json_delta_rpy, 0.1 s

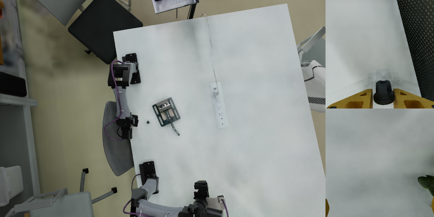R 275 -396 299, 43 1 -90, -1 -100 -2, 93. L -59 26 26, 0 3 -100, -94 34 1, 14. Camera 127 -18 1262, 1 7 -100, 99 -17 0

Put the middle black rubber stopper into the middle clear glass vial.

{"left": {"position": {"x": 0.2, "y": 0.3, "z": -1.1}, "rotation": {"roll": 0.0, "pitch": 0.0, "yaw": -0.3}, "grip": 0.09}}
